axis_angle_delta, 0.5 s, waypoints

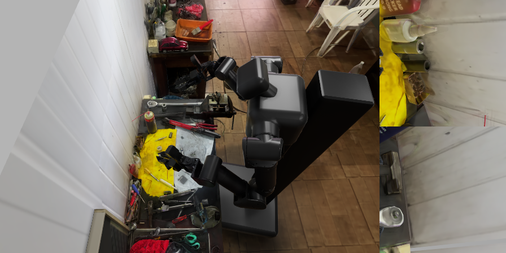R 474 -288 191, 83 33 -45, 25 -94 -23, 60. L 454 181 160, 79 -30 -54, -29 -95 10, 11. Camera 193 668 1276, 11 -53 -84, -98 -20 0

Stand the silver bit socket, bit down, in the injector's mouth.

right position: -2.2 10.4 1.5; rotation: 1.00 -0.01 0.10 29.4; gripper: 6.0
left position: -0.4 -2.0 5.8; rotation: -0.97 0.09 0.22 30.5; gripper: 0.0
